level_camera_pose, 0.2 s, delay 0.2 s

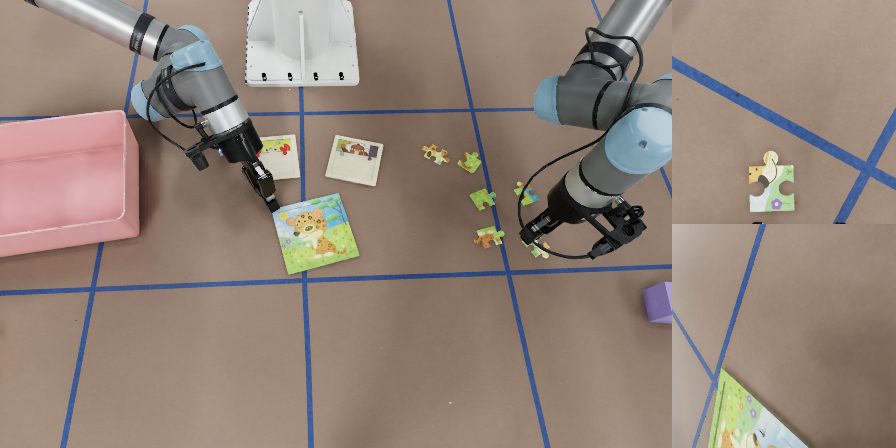R -95 798 401, 41 71 -58, -41 71 58, 0. L 414 752 332, 1 100 0, -84 1 -53, 52. Camera 815, 4 91 41, 100 -4 0
R476699350541571442459571558000 L604688333501600500416501447052

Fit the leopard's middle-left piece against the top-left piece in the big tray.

L610687334500600500417500445051
